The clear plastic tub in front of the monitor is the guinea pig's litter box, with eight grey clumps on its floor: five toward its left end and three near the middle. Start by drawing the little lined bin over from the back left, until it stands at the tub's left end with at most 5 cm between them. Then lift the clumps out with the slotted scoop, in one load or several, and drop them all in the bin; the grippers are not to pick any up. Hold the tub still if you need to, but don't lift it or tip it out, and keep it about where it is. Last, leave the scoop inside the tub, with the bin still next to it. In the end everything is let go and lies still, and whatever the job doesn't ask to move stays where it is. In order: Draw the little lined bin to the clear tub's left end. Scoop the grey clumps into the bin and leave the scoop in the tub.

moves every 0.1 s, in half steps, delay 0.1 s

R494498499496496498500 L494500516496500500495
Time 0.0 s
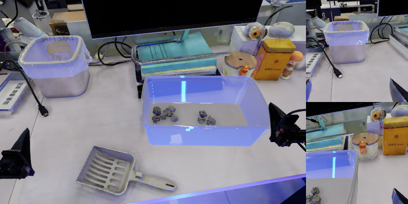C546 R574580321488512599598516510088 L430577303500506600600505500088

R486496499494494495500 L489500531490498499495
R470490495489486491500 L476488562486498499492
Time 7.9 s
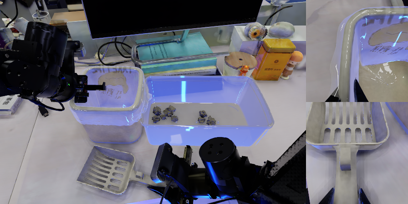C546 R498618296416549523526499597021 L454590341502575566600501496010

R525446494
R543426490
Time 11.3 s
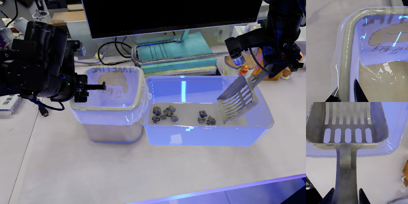C546 R569577342517598504502495600021 L454589341502575566600501496010

R498508500
R498516500
R498530500498502498490
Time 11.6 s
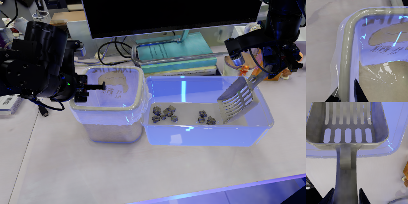C546 R569578342517598504502496600021 L454589341502575566600501496010

R500538502
R496538504
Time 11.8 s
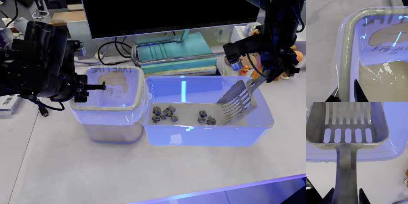C546 R569581342518598503502497600021 L454589341502575566600501496010

R491536505504500504490
R479528506505500515490
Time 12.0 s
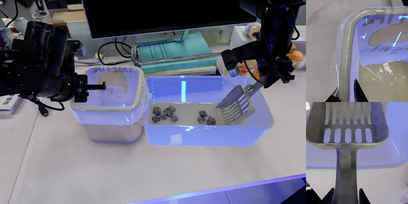C546 R569585342519598502503497600021 L454589341502575566600501496010

R467524505504500522490
R451522505501498528490
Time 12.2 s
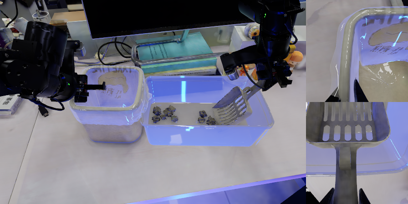C546 R568587342516599503503496600021 L454589341502575566600501496010

R449518505501498526490
R441512504502500520490
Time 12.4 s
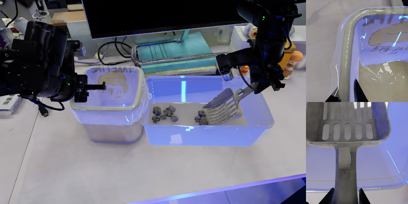C546 R564589342508600503503497600021 L454589341502575566600501496010

R433508504503500514490
R429506503501500510490
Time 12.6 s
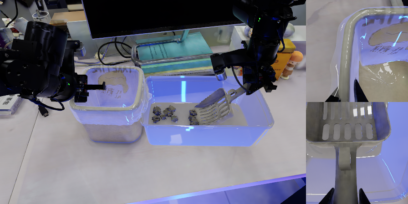C546 R558590342503600504503496600021 L454589341502575566600501496010

R429502505501502510490
R431502505501502508490
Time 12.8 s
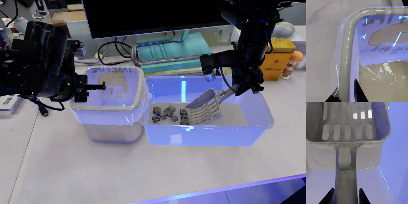C546 R552591343501600504502496600021 L454589341502575566600501496010

R431504503499502508490
R436502502499502508490
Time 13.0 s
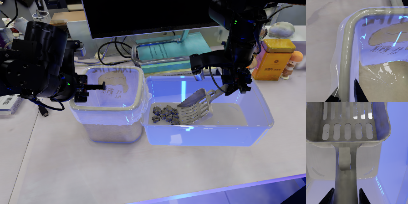C546 R546591343500600505503495600021 L454589341502575566600501496010

R442502500499502508490
R446500501499502508490
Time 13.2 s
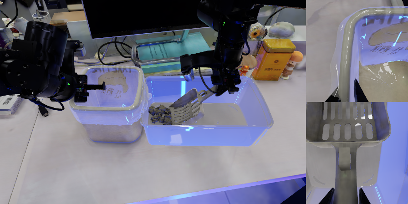C546 R541592344500600504503496600021 L454589341501575566600502497010

R440502502499500510490
R448500501499500506490
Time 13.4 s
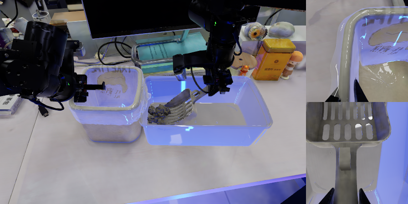C546 R536592344498600504503496600021 L453589341501575566600502497010

R450500499499500506490
R454500500499500506490
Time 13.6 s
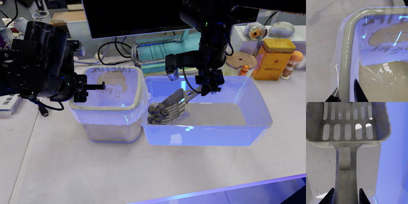C546 R532592344498600505503495600021 L453589341501575566600502497010

R456500500499502508490
R462502500499500510490
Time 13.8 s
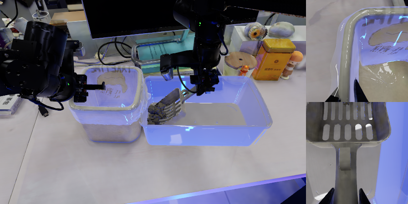C546 R529592344498600505503495600021 L453589341500575566600502497010

R468504499499500510490
R484506498498500518490 L504500500500502498537
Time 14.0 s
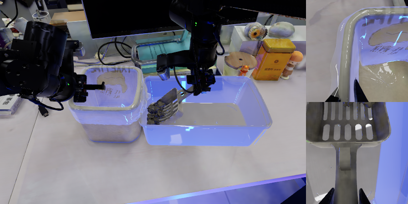C546 R528592344499600505504495600021 L453589341500575566600502497010

R494510499499498526490 L504502500500502498537
R508512501502498540490 L498502500500500502527
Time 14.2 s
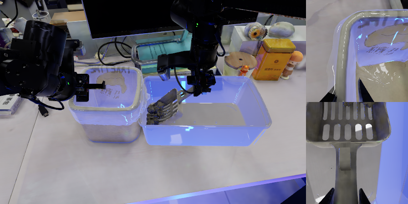C546 R528593344495600504505496600021 L455589342503574567600500495028

R524508502505496547490 L490510495497498506507
R526502505507496555490 L490496483497498506500
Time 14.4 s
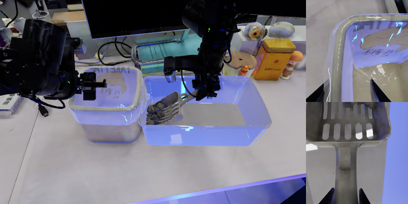C546 R530596343484599503506498600021 L455588342504574568600499495045

R523500510508496559490 L491484471
R515498508510494563490 L491458445
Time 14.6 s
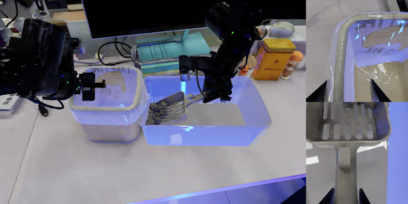C546 R535597342470595503508499600021 L455587341503574568600500495045

R509496507510494563490 L489442425
R499484506510492565490 L483436404
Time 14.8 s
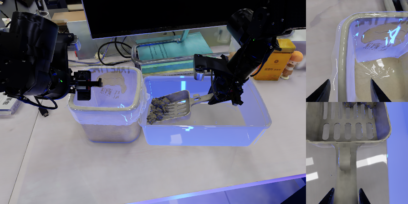C546 R538599343454588505509499600021 L454581336503573568600500495045

R495474506510492565490 L478440395494498503500
R490456503510494559490 L476444395494498503500
